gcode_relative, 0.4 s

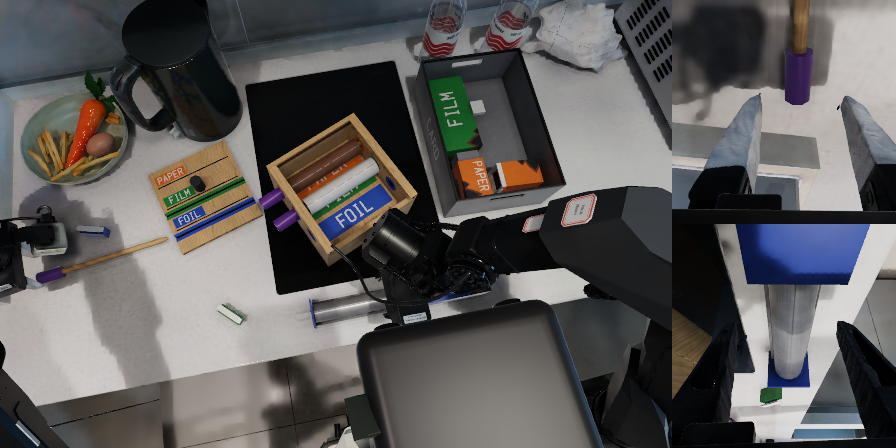R 230 -55 59, 2 31 -95, -100 5 0, 53. L 412 486 53, 0 2 -100, -100 -10 0, 43. Camera 162 40 743, 29 -7 -96, -24 -97 0

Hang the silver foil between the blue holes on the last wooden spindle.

T1 G91 G1 X-0.1 Y4.8 Z-15.0 A0.0 B0.0 C0.0 S51.6
T2 G91 G1 X0.6 Y1.0 Z-24.7 A-0.1 B0.1 C0.0 S43.6
